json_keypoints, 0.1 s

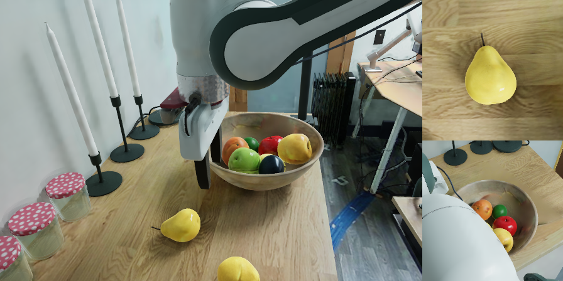R 618 -50 155, 0 0 -100, -12 -99 0, 79. Camera 526 432 510, 15 -85 -51, -99 -14 -7
{"arm": {"points": [618.3, -50.2, 275.4, 624.2, -1.2, 155.4, 612.1, -99.1, 155.4]}}

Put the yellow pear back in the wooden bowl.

{"arm": {"points": [627.5, -42.7, 274.2, 633.2, 6.8, 154.2, 621.0, -92.3, 154.3]}}
